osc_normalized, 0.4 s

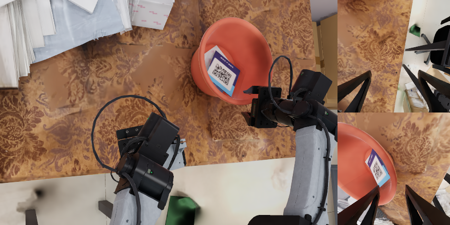R 396 -358 148, 28 -2 -96, -96 0 -28, 55. L 267 -47 137, 5 -34 -94, -99 -16 1, 98. Camera 299 195 856, 9 -41 -91, -5 -91 41

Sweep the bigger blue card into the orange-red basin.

[-0.025, -0.001, 0.141, -0.003, -0.004, -0.002, -0.13, 0.000, 0.000, 0.000, 0.000, 0.000, 0.000, -0.99]
